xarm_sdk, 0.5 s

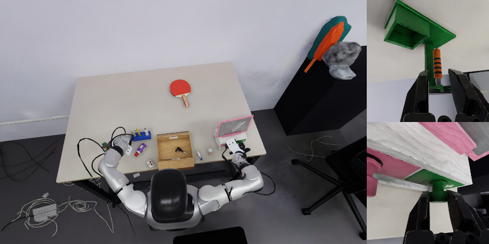R 322 -375 69, 79 -34 -51, 13 -72 68, 20. L 344 346 74, 20 62 -76, -95 31 1, 23. Camera -134 -40 1051, 54 -2 -84, -5 -100 -1
right.set_servo_cartesian([321.5, -374.8, 68.6, 126.9, -31.6, 44.9])
right.set_gripper_position(203)
left.set_servo_cartesian([344.0, 346.4, 73.9, 179.5, 40.5, -108.6])
left.set_gripper_position(232)

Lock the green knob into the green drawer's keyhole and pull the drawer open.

right.set_servo_cartesian([321.9, -375.3, 68.6, 147.3, -40.8, 32.7])
right.set_gripper_position(0)
left.set_servo_cartesian([344.2, 346.3, 74.0, 179.5, 40.5, -108.6])
left.set_gripper_position(242)
